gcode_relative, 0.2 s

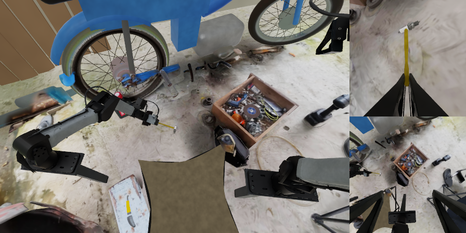R 272 -450 758, 46 -2 -89, -3 -100 1, 98. L 402 135 37, 8 -63 -77, -93 24 -29, 10. Camera -95 -92 1032, 48 9 -87, 10 -99 -4

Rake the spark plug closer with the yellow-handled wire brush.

T2 G91 G1 X-16.6 Y6.2 Z-1.6 A-0.3 B1.0 C-5.5 S0.0
